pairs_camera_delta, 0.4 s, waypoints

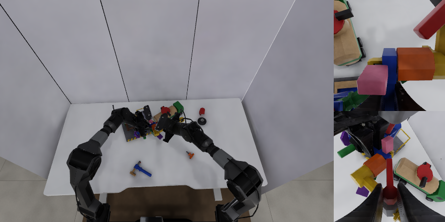R -12 71 933, -48 -4 88, 40 -90 18, 15. L -98 86 1020, 49 33 80, 28 81 -51, 10. Camera 1071, -1 -56 -83

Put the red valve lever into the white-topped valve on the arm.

R: position x=+1 y=+1 z=+5 rotation rx=-1.0 ry=+0.4 rz=-0.3 grip=-15 | L: position x=-1 y=-2 z=+0 rotation rx=+0.5 ry=-0.2 rz=-0.3 grip=-10
